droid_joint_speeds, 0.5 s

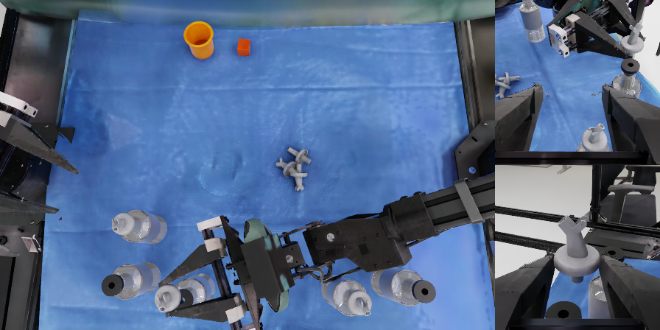R joints 17 27 15 -2 -40 4, -200 119 209, -33 94 1, 94 33 -1, 30. L joints -9 -68 60 -23 28 27, -75 236 298, -32 -89 -33, -93 36 -6, 42. Camera -142 5 680, 24 4 -97, 1 -100 -4

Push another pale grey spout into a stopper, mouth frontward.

[0.00, 0.03, 0.03, -0.02, -0.08, 0.01, 1.00, 0.00, 0.00, 0.00, 0.00, 0.00, 0.00, 0.38]
